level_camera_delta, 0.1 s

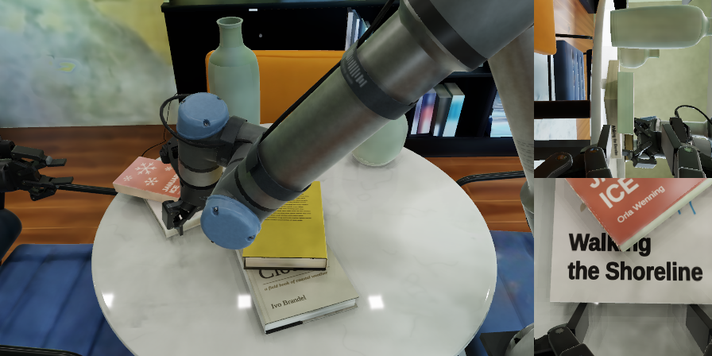R -152 600 653, -16 95 26, 85 0 53, 83. L -473 568 798, 100 0 8, 0 -100 0, 45. Camera 616, -2 60 80, 100 3 0

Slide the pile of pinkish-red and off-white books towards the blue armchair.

R492502542500481500500 L500500500500500500501
